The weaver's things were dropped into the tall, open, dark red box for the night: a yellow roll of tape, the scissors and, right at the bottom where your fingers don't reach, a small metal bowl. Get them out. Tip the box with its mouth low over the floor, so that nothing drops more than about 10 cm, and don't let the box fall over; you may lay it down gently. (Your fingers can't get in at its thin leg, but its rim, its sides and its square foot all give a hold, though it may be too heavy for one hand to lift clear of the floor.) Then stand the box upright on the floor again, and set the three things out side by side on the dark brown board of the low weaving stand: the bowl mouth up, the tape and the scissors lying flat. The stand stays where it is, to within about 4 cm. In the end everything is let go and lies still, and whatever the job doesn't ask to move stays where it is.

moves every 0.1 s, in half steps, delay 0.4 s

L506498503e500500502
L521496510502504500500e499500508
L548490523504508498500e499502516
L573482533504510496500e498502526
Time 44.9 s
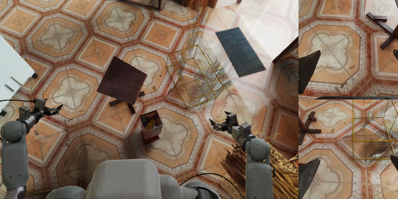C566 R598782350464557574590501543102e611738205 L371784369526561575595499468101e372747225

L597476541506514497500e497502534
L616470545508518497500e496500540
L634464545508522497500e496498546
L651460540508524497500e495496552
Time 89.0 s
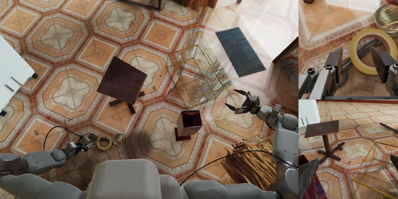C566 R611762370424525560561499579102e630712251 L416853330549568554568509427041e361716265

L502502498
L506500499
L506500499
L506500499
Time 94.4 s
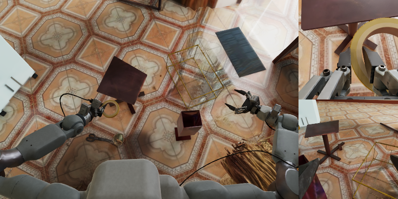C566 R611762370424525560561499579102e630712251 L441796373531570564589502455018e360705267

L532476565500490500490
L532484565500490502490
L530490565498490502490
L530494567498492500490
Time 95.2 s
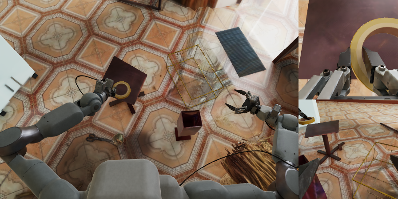C566 R611762370424525560561499579102e630712251 L456787397523573565594500467018e374709290

L524500568500490502490
L524514563498490502490
L523522560498488502490
L512538541500492502490
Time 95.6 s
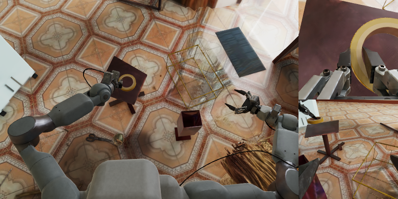C566 R611762370424525560561499579102e630712251 L463787410519574565596499473018e385710301

L504546522
L495546510e517504510
L498524504e511494507
L498516504
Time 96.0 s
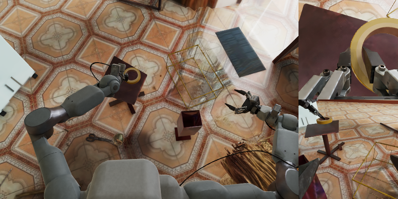C566 R611762370424525560561499579102e630712251 L469790420515574565598499479018e395710309

L500516504
L500522500
L500520498
L500516500
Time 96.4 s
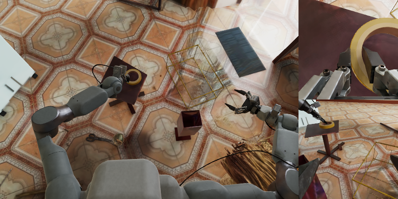C566 R611762370424525560561499579102e630712251 L469798421514575565598499480018e399712311

L500514500
L500516500
L500514500
L500510500
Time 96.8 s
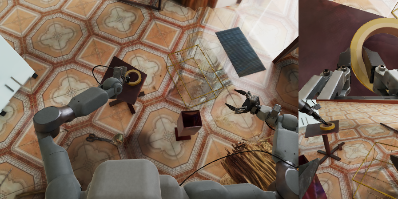C566 R611762370424525560561499579102e630712251 L469801422514574565598499480018e399714311

hold
hold
hold
hold
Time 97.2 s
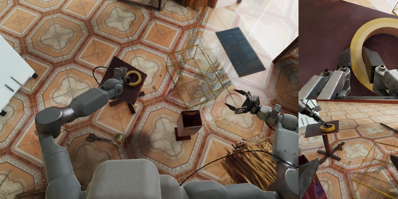C566 R611762370424525560561499579102e630712251 L469804422514574565598499480018e400715311

L502500500500500500519
L500498500500500500519
L500498500500500500516
L500500500500500500505
hold
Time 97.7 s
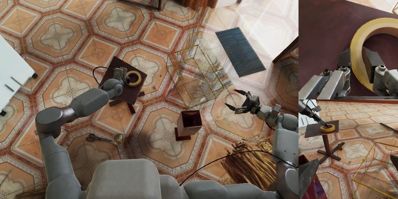C566 R611762370424525560561499579102e630712251 L469804422514574565598500480018e400715311

hold
hold
L499464492
L495430486
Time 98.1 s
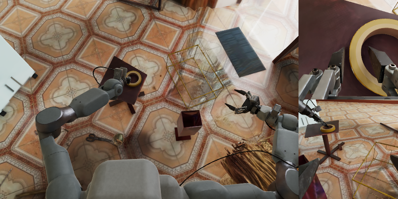C566 R611762370424525560561499579102e630712251 L469804422514574565598500480034e400715311

L496414478
L499422466
L497454445498506500500
L496474435498510500500
L491492429498510500500
L491498425500508500500
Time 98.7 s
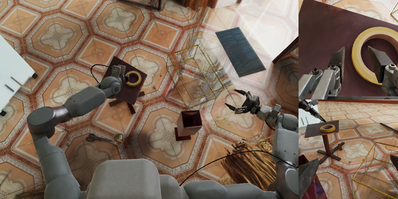C566 R611762370424525560561499579102e630712251 L467791417513575565598500481034e393710308

L489498425500508500500
L491500423498508500500e459480464
L489502425498508502500e461478464
L491500425498510502500
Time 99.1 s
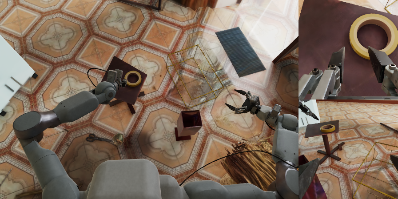C566 R611762370424525560561499579102e630712251 L464788404517575564597500475034e384706302

L489502427500508500500
L489504427500508500500
L491512425498508500500
L491518425496508500500
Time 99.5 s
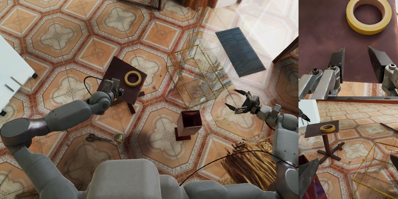C566 R611762370424525560561499579102e630712251 L461788390520576562595500470034e376704294

L491526427496510500500
L491530429498510500500
L488538431498508502508
L490542433498508502508
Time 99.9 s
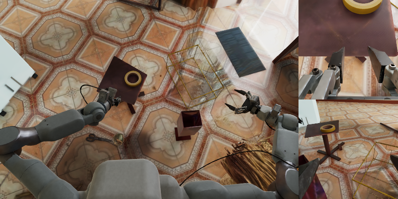C566 R611762370424525560561499579102e630712251 L459789378522576562594500466034e369703286

L492546437498508500512
L489552441496508500509
L489556445496508500512
L490558451498506500509
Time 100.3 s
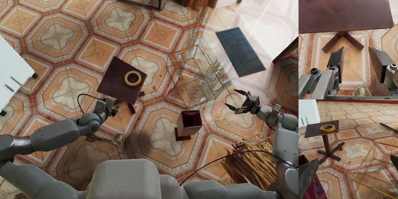C566 R611762370424525560561499579102e630712251 L456795365525576560592500460038e364703278

L490564453496506502512
L490566457496506502508
L487566463498506502512
L488568459498506502508
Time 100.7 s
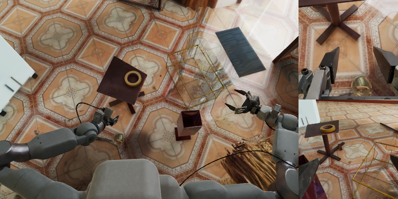C566 R611762370424525560561499579102e630712251 L454805355529576558589500455052e362705273

L488568459498506502512
L490566461496506502508
L490566461496506502512
L489566463498506500508
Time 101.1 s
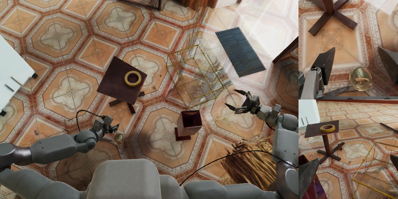C566 R611762370424525560561499579102e630712251 L453819346532577555587500450067e362709272

L488568461498506500512
L486568461498506502508
L487562465498506502512
L491552469498506502508
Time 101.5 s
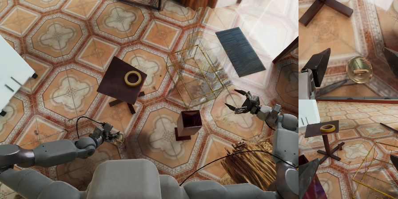C566 R611762370424525560561499579102e630712251 L452830340534578553585500447078e363712272

L490542477498504502505
L495524486
L495520487500502502507
L497520490500502500507
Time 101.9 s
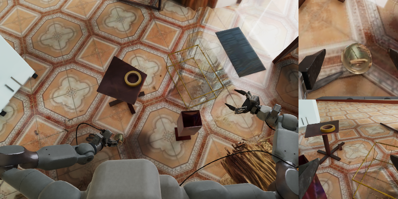C566 R611762370424525560561499579102e630712251 L450842333536578551582499443090e364716273

L495522487498502500505
L495518489
L497516492
L497516490
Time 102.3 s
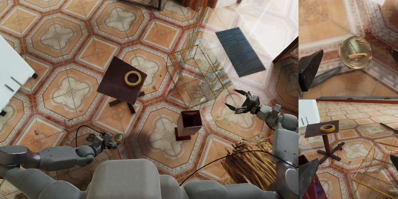C566 R611762370424525560561499579102e630712251 L449847330537578550581499441097e365719273

L497514490
L497514490500502502500
L497510494
L498504498
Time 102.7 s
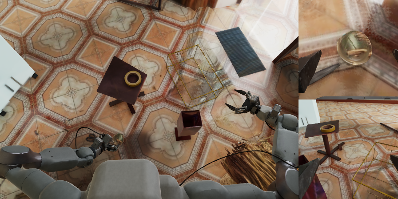C566 R611762370424525560561499579102e630712251 L449850328538579549580499440099e366720274

hold
hold
L503526506
L509550513
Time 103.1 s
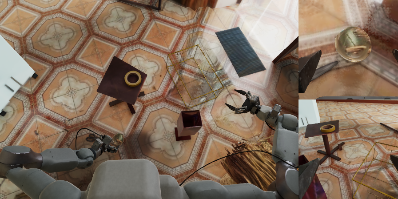C566 R611762370424525560561499579102e630712251 L449852327538579549580499440099e367722274

L508562517
L504562518
L501538512
L503530514
L508532519
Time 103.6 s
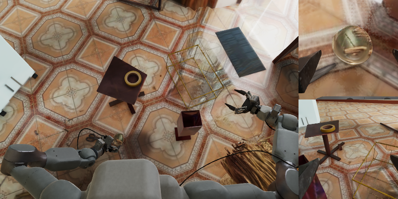C566 R611762370424525560561499579102e630712251 L451860329538579549580499439099e371726277

L510532519
L501520512
L501516512
L505516511
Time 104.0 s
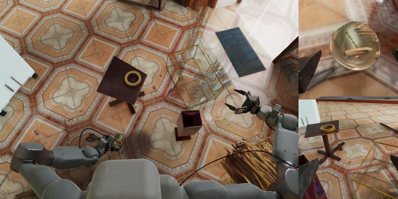C566 R611762370424525560561499579102e630712251 L453867331538579549580499439099e375732280

L507514511
L505512511
L505512511
L505512509
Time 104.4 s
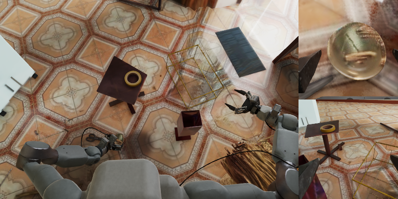C566 R611762370424525560561499579102e630712251 L453871333538579549580499439099e378735281

L503512508
L501508506
L500504504502500500460
L500502502500500500460
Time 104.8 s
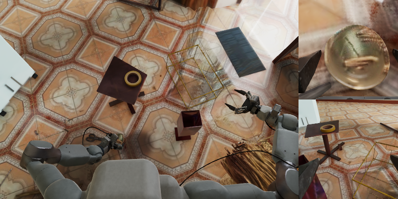C566 R611762370424525560561499579102e630712251 L455873335538579549580499439099e381737283

L500500502500500500460
L500500500500500500460
L500500500500500500460
L498500502500500500460
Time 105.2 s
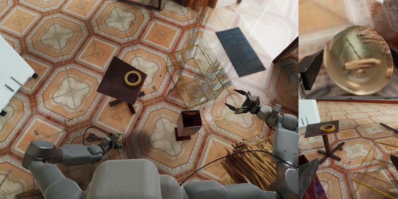C566 R611762370424525560561499579102e630712251 L455875336538579549580500439087e382738283

L498500500
L498500500
L500500500
L500500500
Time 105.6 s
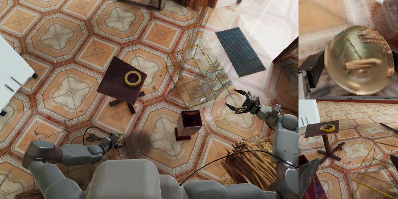C566 R611762370424525560561499579102e630712251 L455875336538579549580499439083e380736283

L498466502
L498432502
L501406514500496500490
L506398519500494498490
L505390533502490498490
L500388544502486498490
L502386546500486496490
L500386546500486498490
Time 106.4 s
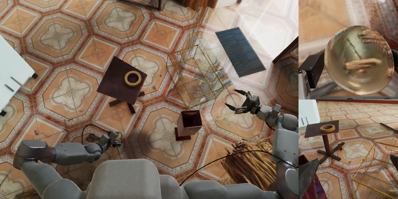C566 R611762370424525560561499579102e630712251 L454862337536579549581500441083e375730282

L498384548502486498490
L502384548502488498490
L498386548502486498490
L499384550504486498490
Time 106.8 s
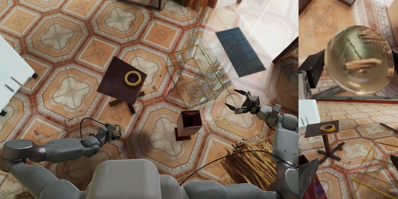C566 R611762370424525560561499579102e630712251 L452839346530580552587500451083e368718279

L498384546504486498490
L496384548502486498490
L495390552502488500490
L493396558504488500490
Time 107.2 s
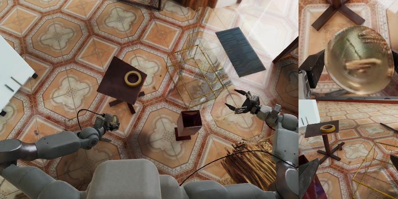C566 R611762370424525560561499579102e630712251 L450820354525580555591500459083e365710277

L490414563504486500490
L490430569502486500490
L487452573502486500490
L483464575504484500490
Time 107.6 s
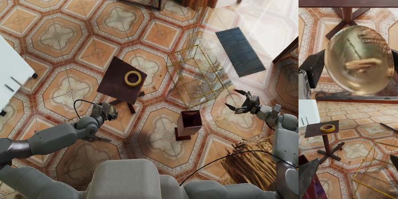C566 R611762370424525560561499579102e630712251 L448799363519580557595500469083e363704276

L481480571502484500490
L481486575502484500490
L479494576502484500490
L479498576502486500490
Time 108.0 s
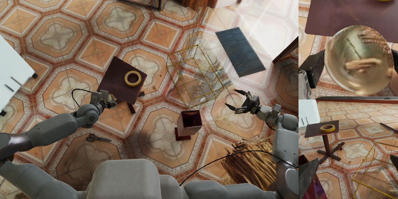C566 R611762370424525560561499579102e630712251 L447788375513579560598500478083e366701281

L477500574500486500490
L479502574500486500490
L481512571500484500490
L480524566500484500490
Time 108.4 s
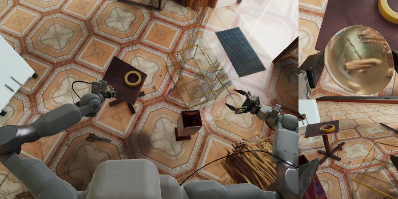C566 R611762370424525560561499579102e630712251 L444786389507579561599500488083e371701289

L484540545500490500490
L488544523
L491544509
L495526506
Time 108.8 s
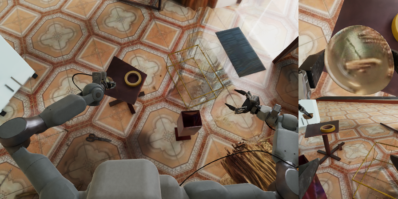C566 R611762370424525560561499579102e630712251 L440789405501579561600500499083e378703296

L498520502
L498520502
L498524498
L498520500
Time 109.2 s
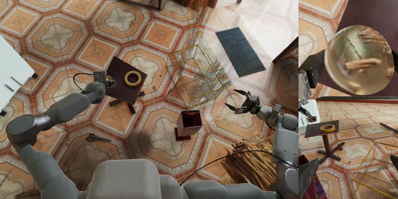C566 R611762370424525560561499579102e630712251 L439796408500579561600500501083e381707299

L500516500
L500516500
L500516500
L500516500
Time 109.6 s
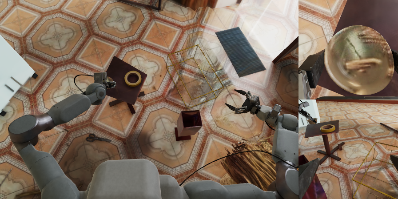C566 R611762370424525560561499579102e630712251 L439800408500579562600500501083e382708299

L500510500
hold
hold
hold
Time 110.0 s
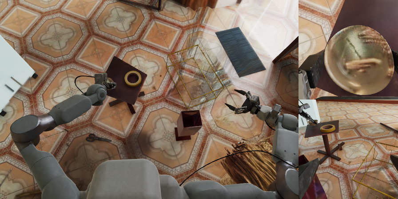C566 R611762370424525560561499579102e630712251 L439803408500579562600500501083e382709300

L500500500500500500518
L500500500500500500518
L500500500500500500516
L500500500500500500506
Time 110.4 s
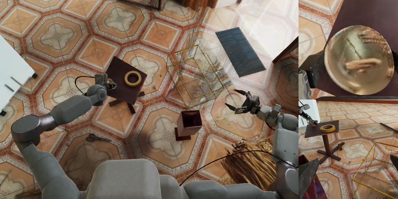C566 R611762370424525560561499579102e630712251 L439803408500579562600500501083e383710300

hold
hold
hold
L499464492
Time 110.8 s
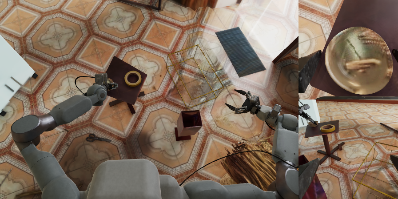C566 R611762370424525560561499579102e630712251 L439803408500579562600500501099e382709300

L499430484
L498416478502502500500
L497426470502506500500
L484454452498518502500
L475472443498530502500
L464490438498532504500
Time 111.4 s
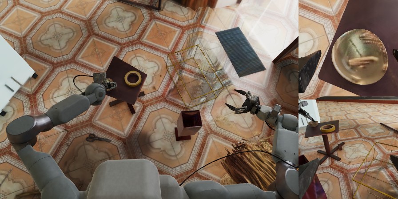C566 R611762370424525560561499579102e630712251 L438796406499579561600500501100e379706297

L464498434496530504500
L468502435496532504500
L466504437496532504500e464464438
L464514436496532504500e471464443
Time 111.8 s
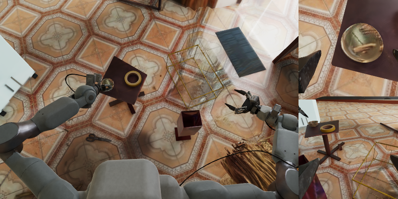C566 R611762370424525560561499579102e630712251 L434787397507579561599502486100e370700288

L462518438496532504500
L461530440496532504500
L465536445496532504500
L466546453496530504500
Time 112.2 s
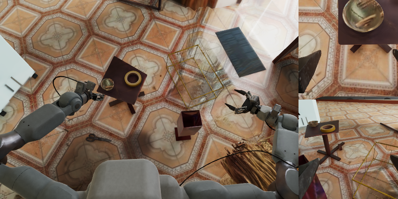C566 R611762370424525560561499579102e630712251 L426788383521581555592504460100e362695274

L468550459495530506500
L469558463495530506495e502492504
L471562465498528504495e505494513
L471562467498528504494
